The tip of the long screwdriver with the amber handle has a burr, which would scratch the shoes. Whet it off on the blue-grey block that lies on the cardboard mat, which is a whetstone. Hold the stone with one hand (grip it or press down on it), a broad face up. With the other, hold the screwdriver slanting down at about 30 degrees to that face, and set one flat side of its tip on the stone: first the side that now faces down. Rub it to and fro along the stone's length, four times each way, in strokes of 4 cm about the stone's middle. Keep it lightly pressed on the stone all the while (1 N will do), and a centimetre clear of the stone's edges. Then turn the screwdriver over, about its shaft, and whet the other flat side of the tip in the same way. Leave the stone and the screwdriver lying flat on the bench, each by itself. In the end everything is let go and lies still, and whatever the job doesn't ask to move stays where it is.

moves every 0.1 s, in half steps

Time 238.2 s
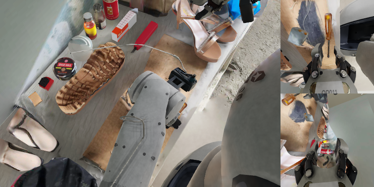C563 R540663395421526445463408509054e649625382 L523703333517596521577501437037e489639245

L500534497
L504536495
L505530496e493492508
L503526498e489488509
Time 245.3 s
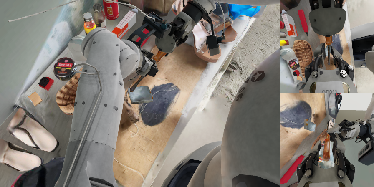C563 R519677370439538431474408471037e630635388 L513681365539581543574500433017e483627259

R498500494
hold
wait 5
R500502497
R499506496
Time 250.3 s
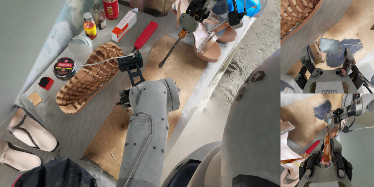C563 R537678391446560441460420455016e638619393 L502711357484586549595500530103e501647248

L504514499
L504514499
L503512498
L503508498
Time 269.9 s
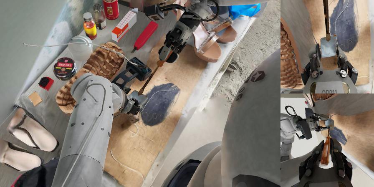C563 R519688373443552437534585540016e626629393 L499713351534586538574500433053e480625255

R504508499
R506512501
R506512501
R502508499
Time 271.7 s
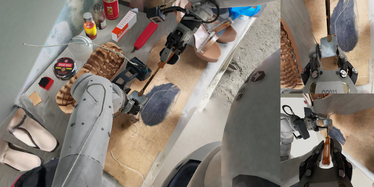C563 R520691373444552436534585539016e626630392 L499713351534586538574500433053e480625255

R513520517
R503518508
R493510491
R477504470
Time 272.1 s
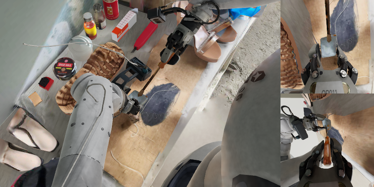C563 R519692373443552436535585539016e625631392 L499713351534586538574500433053e480625255

R466502456
R468502459 Le494490505
R477504470 Le494488505
R495506496
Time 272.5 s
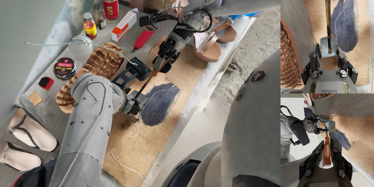C563 R514693367443552436534586539016e623634391 L499713351534586538574500433053e480624256

R508508517
R525508536
R539506551
R537506547
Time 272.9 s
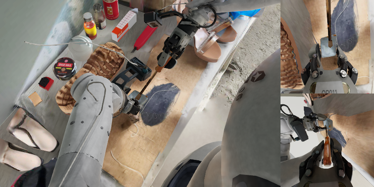C563 R519693372443551435533586539016e624632392 L499713351534586538574500433053e480624256

R527506538
R509504511e509502495
R495500494e505508494
R476502473
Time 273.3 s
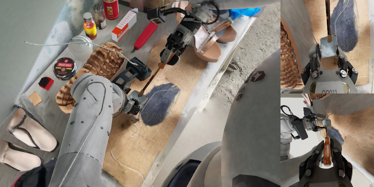C563 R520693373443552436534585539016e626632391 L499713351534586538574500433053e480624256

R465504459
R469504461
R477504470 Le495490504
R495506496 Le494488505
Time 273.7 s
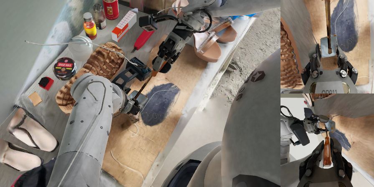C563 R514693366443552436534586539016e623635390 L499713351534586538574500433053e479623256

R509508515
R528508536
R538508549
R536506546
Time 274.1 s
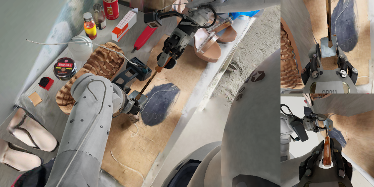C563 R518693371443551435533586539016e624633391 L499713351534586538574500433053e479622257

R527506538
R510504513
R495500494
R479502473
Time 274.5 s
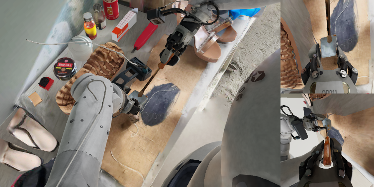C563 R519693373443552436535585539016e625633391 L499713351534586538574500433053e479622257

R467504460
R469504461e485528487
R477504470e490524487
R495506494
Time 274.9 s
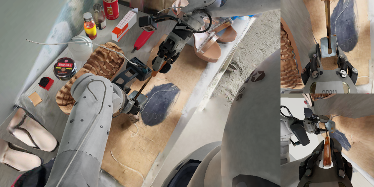C563 R514693366443552436534586539016e623636389 L499713351534586538574500433053e479622257

R509508515
R528508536
R539508551
R536506546
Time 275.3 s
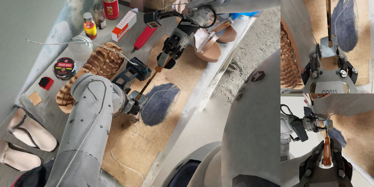C563 R518693371443551435533586539016e625635390 L499713351534586538574500433053e479622257

R527506538
R510504513
R495502494 Le495490504
R478502472 Le495490504
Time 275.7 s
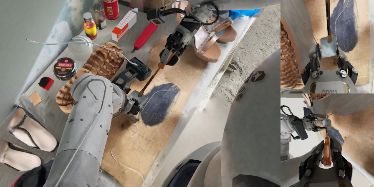C563 R519693373443552436534586539016e625634390 L499713351534586538574500433053e479622257

R465504459
R469504461
R477504470
R495506496
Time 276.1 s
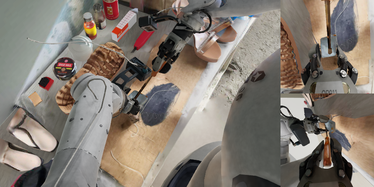C563 R514693366443552436534586539016e623637389 L499713351534586538574500433053e478621257

R509508515
R528508536e516496498
R538508549e523490500
R534508547
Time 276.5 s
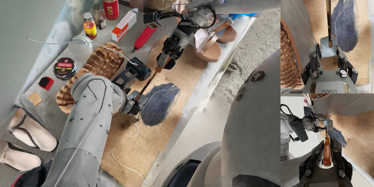C563 R518693371443551435533586539016e625636389 L499713351534586538574500433053e478621257

R527506538
R517490525500504500490
R509474515
R502470506495500506490 L501500502500500500518
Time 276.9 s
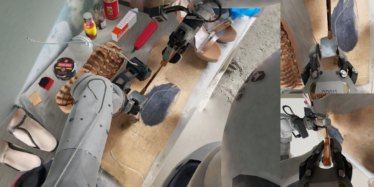C563 R521691375443550435534586537016e627633390 L499713351534586538574500433053e478621257

R496472501491500512490 L501500502500500500518
R500482503490502510490 L501500502500500500516
R498480501490502510490 L495494506
R498488504495500506490 L501464514
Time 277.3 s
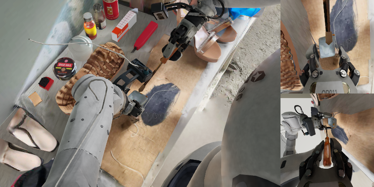C563 R521687374439542432528591531016e628634389 L500713350534587536574499433069e478621257

R498494504 L508436519504500499500
R498496504 L509416528507500499500
R496494505 L503446518
R496494505 L515456529506500498486
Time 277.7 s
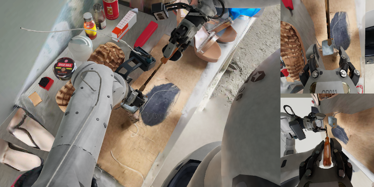C563 R521687374440541432528591531016e628634389 L502703353534586538574500433069e476617256

R496494505 L527454538506500495486
R496496505 L535440551509500495490
R496496505 L521458537508500497500
R497496502 L524466537506500498488
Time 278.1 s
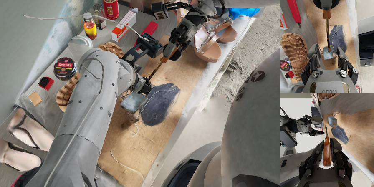C563 R521687374439541432527591531016e628634389 L508695360537584540574500433055e477616260

R497496502 L525468539505498496488
R497496502 L530464542508498497492
R497496502 L519472534
R498496501 L512482521
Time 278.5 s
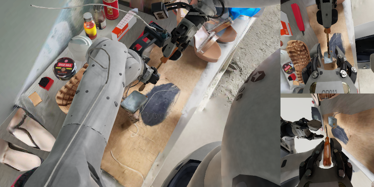C563 R521687375439541432527591531016e628634389 L514690365539582543574500433045e478616264

R498496501 L509490521502500499491
L507498522502500499491
L510498523502500499494
L508500517
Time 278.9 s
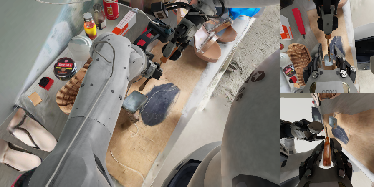C563 R521686374439541432527591531016e628634389 L516690368539582542574500432037e480616267

L505500514
L505500514
L505498514
L505498514
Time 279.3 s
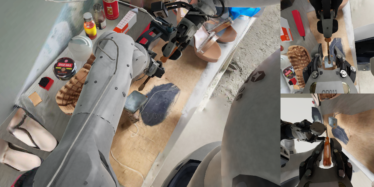C563 R521686375439541432527591531016e628634389 L517691370539582542574499432037e482617269

L504498512e508510504
L502498509e506510501
L501496507
L498494507
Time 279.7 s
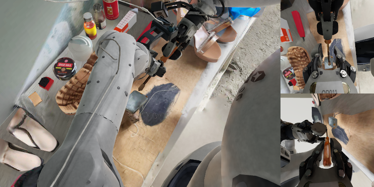C563 R521686375439541432527591531016e628634389 L518692371539582542574499433037e483618269

L496494505
L496494505
L496494505
L496494505
L496494505
L496494505
L498496504
L500498503
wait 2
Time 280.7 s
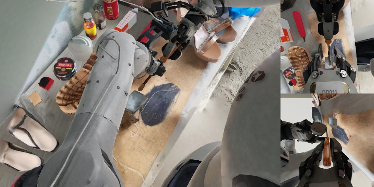C563 R521686375439541432527591531016e628634389 L518691371539581543574500433037e483618269

L498498501501500502463
L498498501501500502463
L500498500500500500475
L498498501500498500483
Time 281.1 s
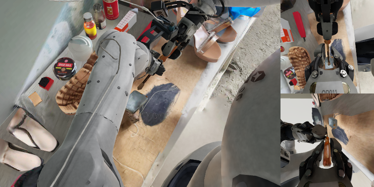C563 R521686375439541433527591531016e628634389 L518691371539581543574500433018e483618269

L498498501500498500483
L498498501502500499483
R502502499499500498523
R502502499499500498523
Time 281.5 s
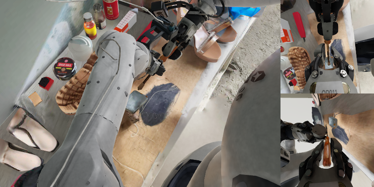C563 R521686375439541432527591531026e628634389 L518691371539581543574500432018e483618269

R500502500502500499519
R497502502502502499505
R497500502
R498500504
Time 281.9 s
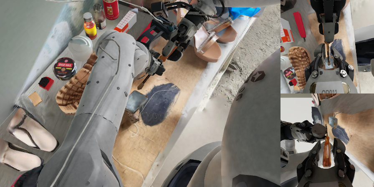C563 R521686374440542432528591531037e628633390 L518691371539581543574500433018e483618269

R498502504
R517490525
R536476546
R534478550
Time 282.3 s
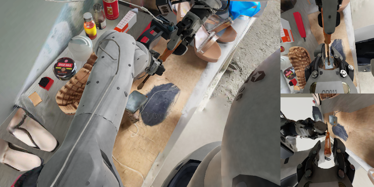C563 R525683379440541432527591531038e630630391 L518691371539581543574500433018e482618268

R533476545 L511504479497500502490
R537468547 L525508458495500504490
R533472545 L534508453
R521460534 L528520458491502507490
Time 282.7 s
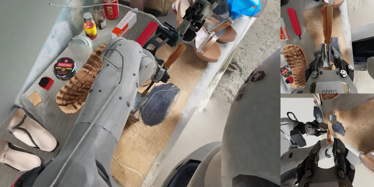C563 R531677386439542432527591531038e634624392 L521692366538582542574500433018e481619265

R518444524 L519532462484500515490
R516432523 L522534463481502518490
R508462514 L524540459478504520490
R501488507 L523548454474502522490
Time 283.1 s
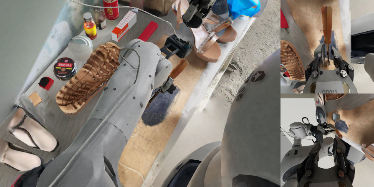C563 R534667389439542432528591531038e637617394 L523700357524593529575501434018e483619268

L520560464478502517490
L516570478486502511490
L505552486492500506490e525528506
L505534491e516524498
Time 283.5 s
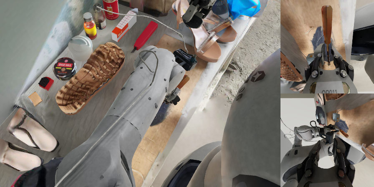C563 R534667389439542432528591531038e637617394 L525711353517596520574501433018e488623271

L506526498
L506522498
L505518496
L503510498500502500523
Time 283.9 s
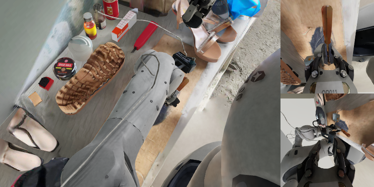C563 R534667389439542433528591531038e637617394 L525714353517596521575501433019e489625271

L503506498500502500523
L503502498500502500520
L502502496497502500505
L502502496
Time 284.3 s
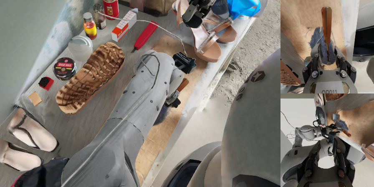C563 R534667389439542433528591531038e637617394 L525714353518596520574501433040e489625271

hold
hold
L503478498
L500456497
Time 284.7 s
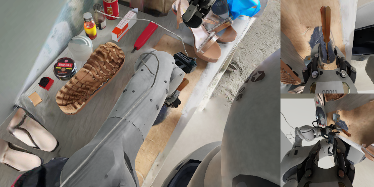C563 R534667389439542433528591531038e637617394 L525712352518597519574500433040e488624271

L500460503
L499468498
L498470494
L496468495
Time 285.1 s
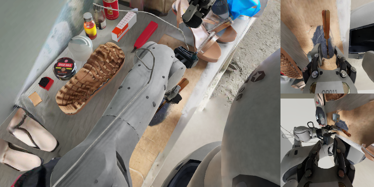C563 R534667389439542433528591531038e637617394 L525706352518597519574500433040e486621270

L496472495
L498478497e493502488
L498482497e494504489
Re498490504 L502488496
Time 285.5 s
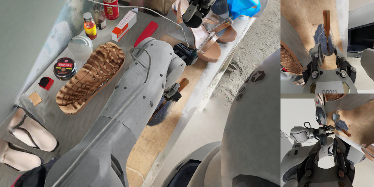C563 R534667390439542433528591531038e637617394 L524701351517596520574500433040e484621269

Re498490504 L502488496
L499488498
L499488498
L499490498
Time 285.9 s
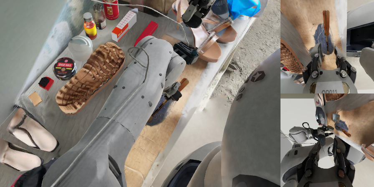C563 R534667390439542433528591531038e637616394 L524699351518596520574500433040e484620268

L499494498
hold
hold
hold
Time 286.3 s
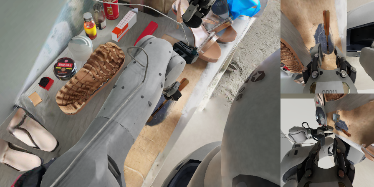C563 R534667390439542433528591531038e637615394 L524699351518596520574500433040e483620268

hold
hold
hold
hold
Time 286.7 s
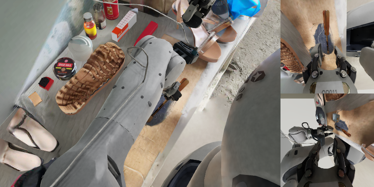C563 R534667390439542433528591531038e637615394 L524698351518596520574500433040e483620268

hold
hold
hold
hold
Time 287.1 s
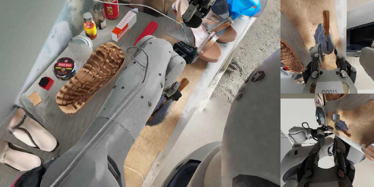C563 R534667390439542433528591531038e637615394 L524698351518596520574500433040e483620268

hold
hold
hold
hold
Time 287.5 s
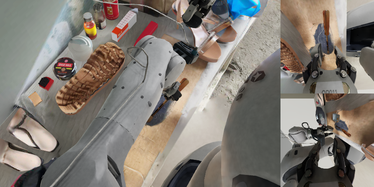C563 R534667390439542433528591531038e637615394 L524698351518596520574500433040e483620268

done
